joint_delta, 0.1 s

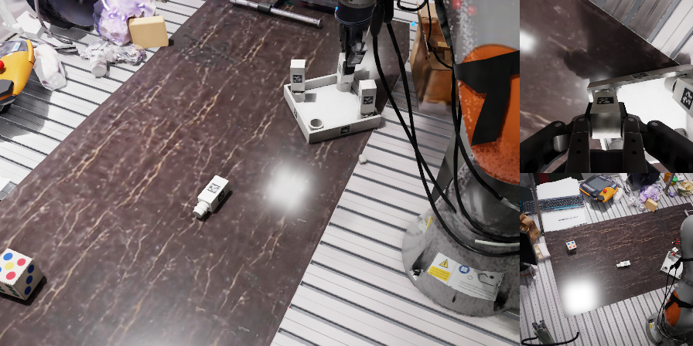R joints -13 34 -40 -106 28 50 80, 341 -332 75, 1 0 -100, -54 84 -1, 31. Camera 94 541 756, 31 -57 -76, -89 -45 -3

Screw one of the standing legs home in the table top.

R502500497500501501513469
